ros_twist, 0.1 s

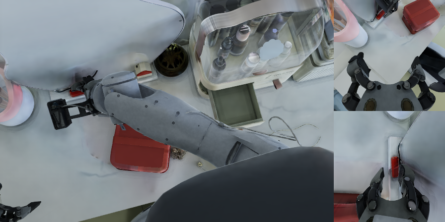R 478 199 46, 34 48 -81, 92 1 39, 39. L 278 370 153, 51 -57 -64, -74 -67 0, 119. Camera 190 41 1022, 19 -5 -98, -25 -97 0

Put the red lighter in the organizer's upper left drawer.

right_twist: {linear: {x: 0.015, y: 0.007, z: -0.018}, angular: {x: 0.00, y: 0.00, z: 0.00}}
right_gripper: {position: 0.040}
left_twist: {linear: {x: 0.000, y: 0.000, z: 0.000}, angular: {x: 0.00, y: 0.00, z: 0.00}}
left_gripper: {position: 0.120}
